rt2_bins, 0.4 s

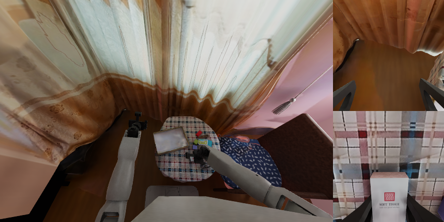R 363 -181 14, 0 14 -99, 100 -4 0, 41. L 599 279 222, 77 6 -63, -3 -99 -14, 89. Base. Camera 158 59 953, 60 0 -80, 0 -100 0

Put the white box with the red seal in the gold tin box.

0 129 132 135 127 125 129 146 128 128 128 128 128 128 2 128 128 128
